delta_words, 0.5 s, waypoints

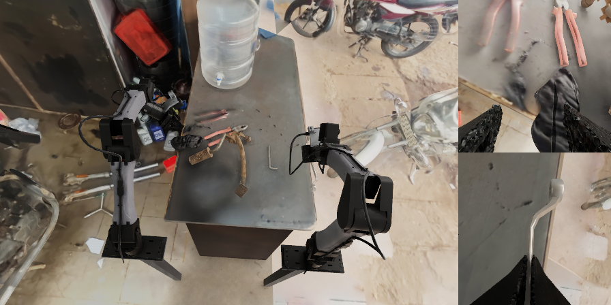R 342 853 532, 0 85 53, 100 -4 7, 6. L -197 854 680, 69 72 7, 36 -26 -90, 61. Camera 922, 2 85 53, 100 -2 0

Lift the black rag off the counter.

R up 8 away 7 tipaway 2 tipright 1 close 6 L right 2 down 4 near 6 tipnear 2 tipright 1 close 1
